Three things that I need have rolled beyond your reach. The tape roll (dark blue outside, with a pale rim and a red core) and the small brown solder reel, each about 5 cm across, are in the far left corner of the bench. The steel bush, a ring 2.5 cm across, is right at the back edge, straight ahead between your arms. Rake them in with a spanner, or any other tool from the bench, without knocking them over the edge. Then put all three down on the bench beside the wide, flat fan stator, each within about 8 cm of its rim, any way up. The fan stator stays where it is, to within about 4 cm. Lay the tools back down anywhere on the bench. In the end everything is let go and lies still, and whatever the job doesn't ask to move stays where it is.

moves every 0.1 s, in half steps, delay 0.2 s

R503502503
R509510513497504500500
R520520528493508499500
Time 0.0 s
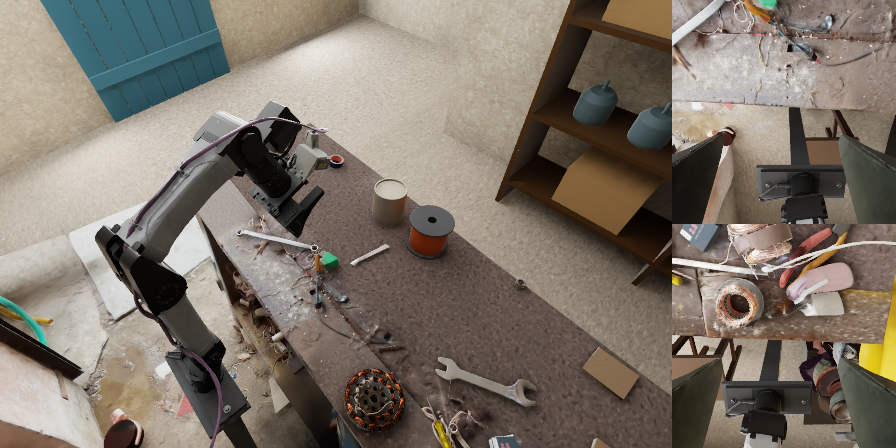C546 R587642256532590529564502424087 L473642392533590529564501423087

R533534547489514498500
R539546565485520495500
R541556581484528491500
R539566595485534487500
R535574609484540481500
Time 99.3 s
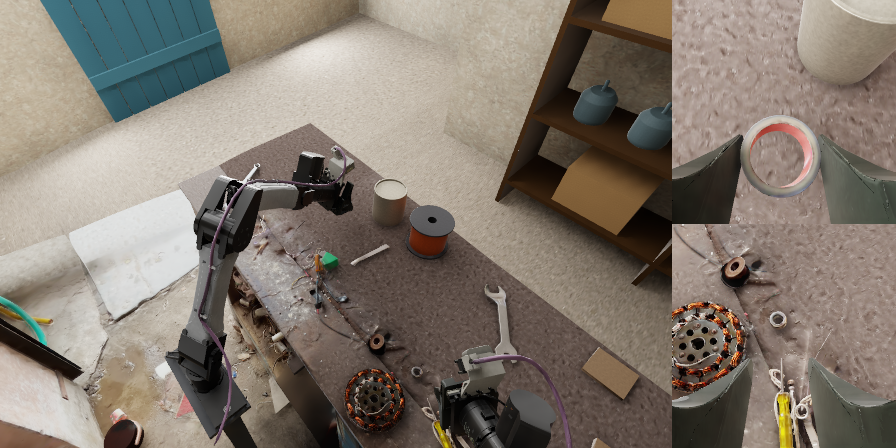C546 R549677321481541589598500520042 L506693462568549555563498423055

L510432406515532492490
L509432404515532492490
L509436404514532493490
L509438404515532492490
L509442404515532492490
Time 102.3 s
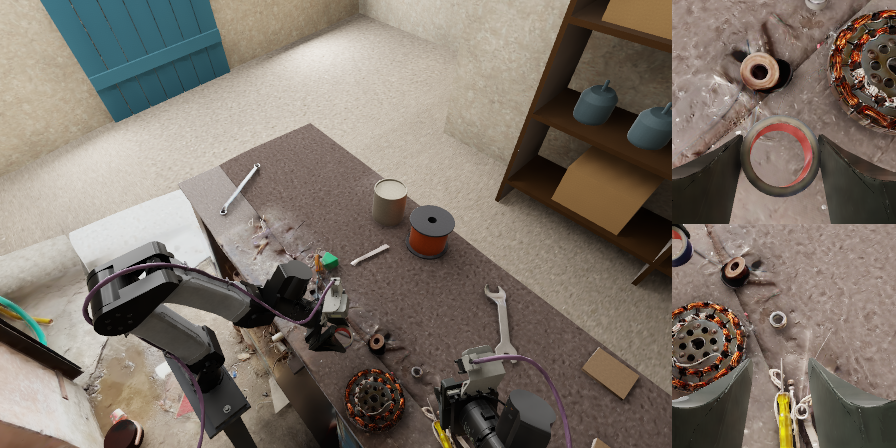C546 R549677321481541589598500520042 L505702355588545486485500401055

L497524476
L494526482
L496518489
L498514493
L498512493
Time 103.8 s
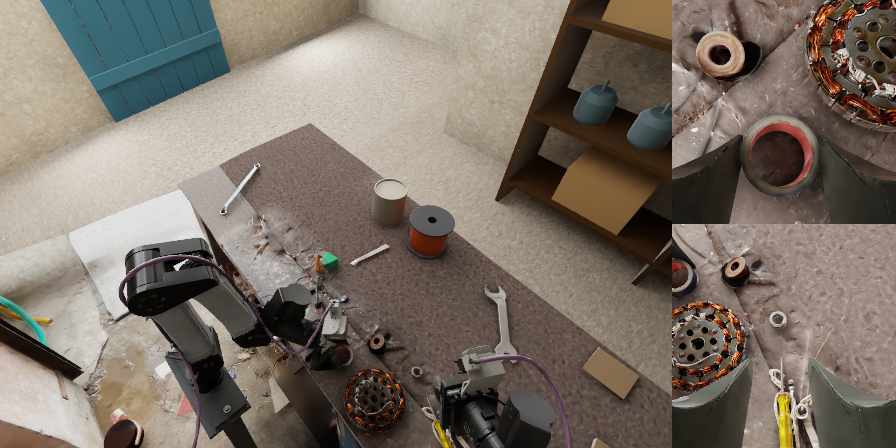C546 R549677321481541589598500520042 L505711349589544486485501401055

L494498498
L497498497
hold
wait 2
L498498499500500500526
L500498500500500500526
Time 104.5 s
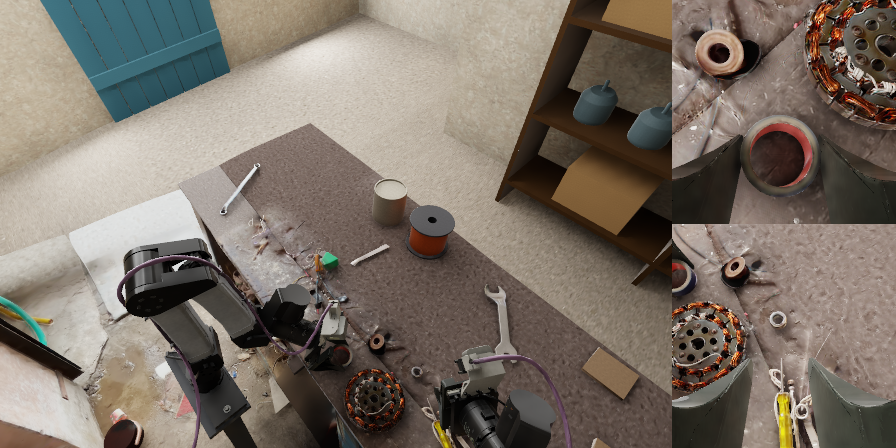C546 R549677321481541589598500520042 L505711349589544487485501401055

L502498501501500498521
L506494502
L506494502
L506494502
L505494504
L502480504
L497466503
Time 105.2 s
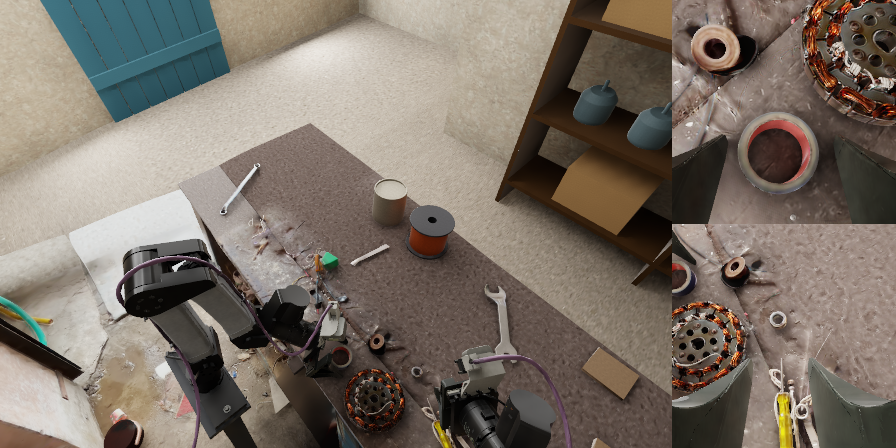C546 R549677321481541589598500520042 L504712349589544486485500401080

L493436508
L494412513
L493384518504500490500
L491370519505500488500
L488382516506502487500
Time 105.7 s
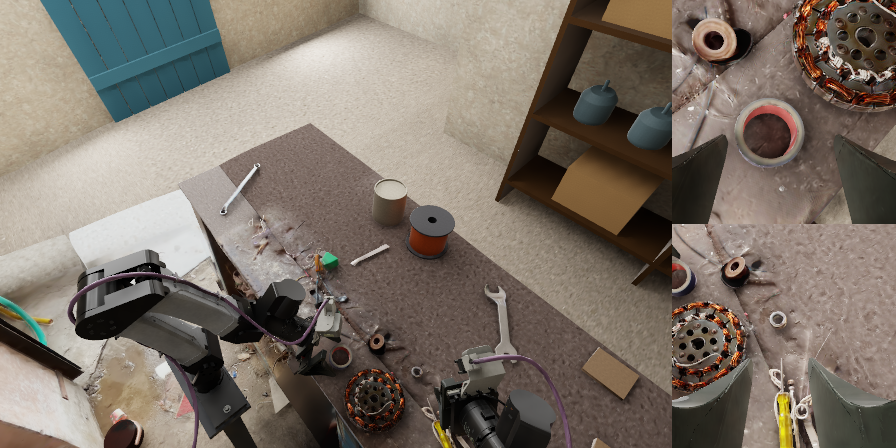C546 R549677321481541589598500520042 L500705348586549486486497401080

L490396515506504487500
L492428509505506491500
L498448506504506493500
L503464503504506493500
L505474504502504494500
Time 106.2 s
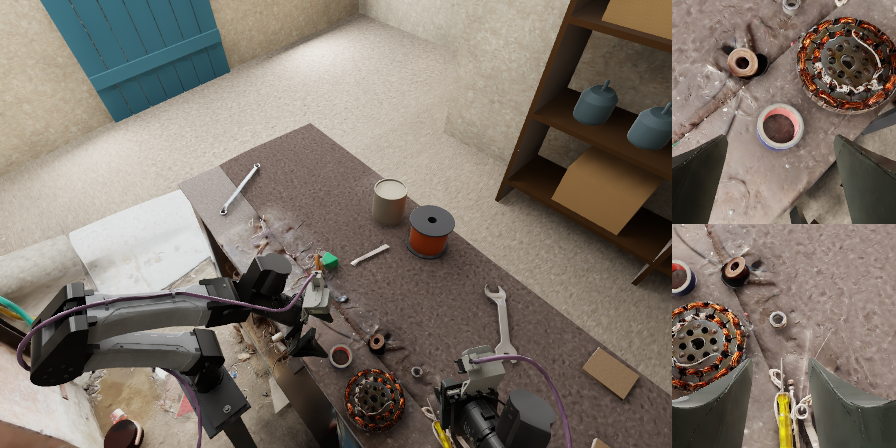C546 R549677321481541589598500520042 L496689350588547488487499401080

L505476504502504494500
L505478504501504496500
L506478505
L506478505
L506484502
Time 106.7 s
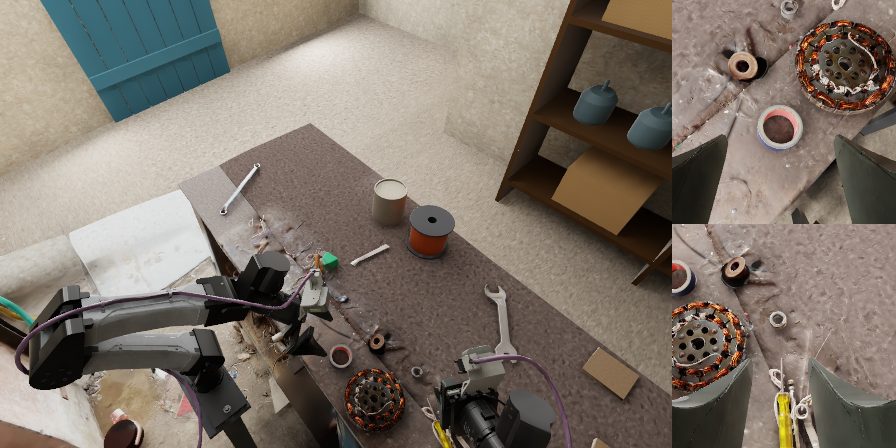C546 R549677321481541589598500520042 L496687350588546487486499401080

L503496500
hold
hold
hold
hold
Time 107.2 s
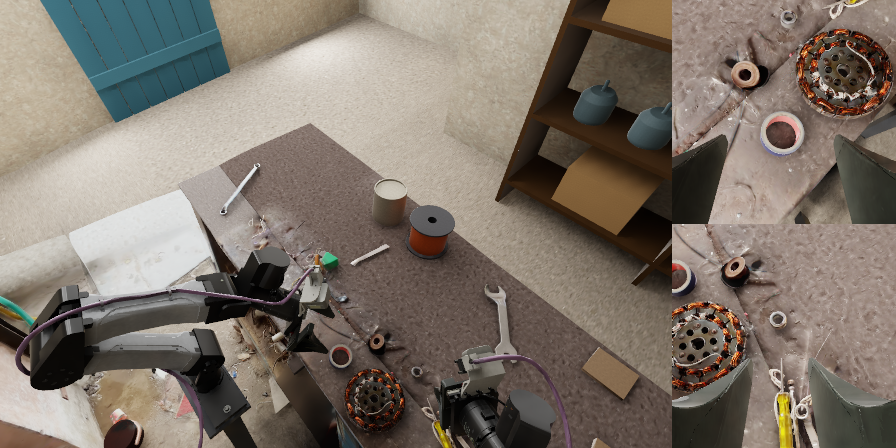C546 R549677321481541589598500520042 L496685351589544486484500401080

hold
hold
hold
hold
hold
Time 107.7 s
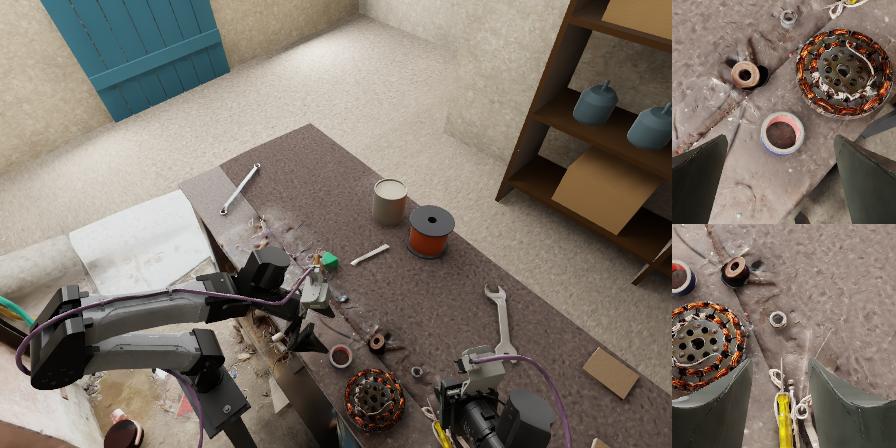C546 R549677321481541589598500520042 L496685351589544486484500401080

hold
hold
hold
hold
hold
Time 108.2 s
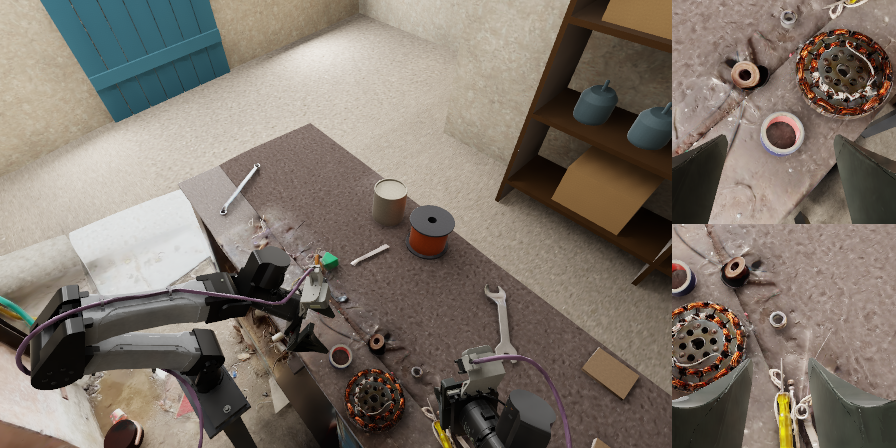C546 R549677321481541589598500520042 L496685351589544486484500401080

hold
hold
